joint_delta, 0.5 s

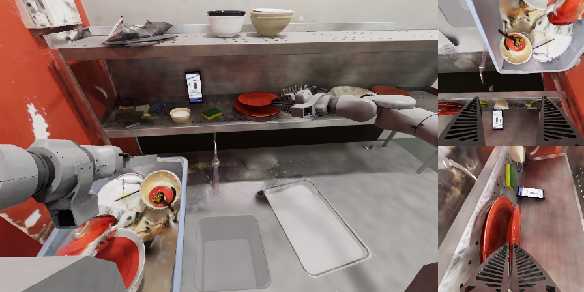R joints -18 -62 -58 -72 -21 33 9, 633 -216 506, 74 60 -29, 22 19 96, 3. L joints 118 52 -64 -168 44 -45 -71, 240 261 529, 78 -3 -62, 1 100 -3, 119. Base. Head 0 39. Camera -105 24 852, 78 0 -63, 0 -100 0

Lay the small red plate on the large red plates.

R505515492520498493510497 L500500500500500500500501 B500500500
